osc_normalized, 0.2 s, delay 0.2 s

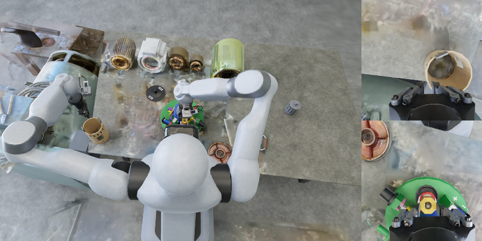R 420 -20 166, 3 -1 -100, -18 98 -1, 34. L 424 530 182, 0 0 -100, -97 -24 0, 16. Camera -170 2 1291, 46 0 -89, 2 -100 1

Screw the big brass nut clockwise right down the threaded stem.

[0.001, 0.000, 0.005, 0.013, -0.010, -0.569, 1.00, 0.000, 0.000, 0.000, 0.000, 0.000, 0.000, 0.64]
